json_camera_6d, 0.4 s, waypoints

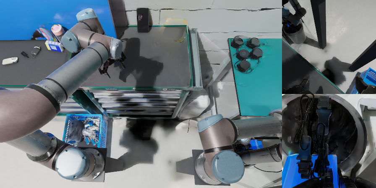R 807 363 1345, 56 32 76, 1 -92 38, 10. L -126 -111 913, 32 68 67, -80 57 -20, 87. Camera 954, -5 -38 -92
{"right": {"position": [0.807, 0.363, 1.345], "rotation": [-0.829, 0.204, 0.521, 0.011, -0.925, 0.380], "gripper": 0.010}, "left": {"position": [-0.126, -0.111, 0.913], "rotation": [0.510, 0.470, -0.721, -0.800, 0.567, -0.196], "gripper": 0.087}}

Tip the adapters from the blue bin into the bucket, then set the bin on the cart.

{"right": {"position": [0.769, 0.364, 1.340], "rotation": [-0.392, 0.376, 0.840, -0.061, -0.921, 0.384], "gripper": 0.000}, "left": {"position": [-0.126, -0.111, 0.913], "rotation": [0.510, 0.471, -0.720, -0.800, 0.568, -0.195], "gripper": 0.088}}
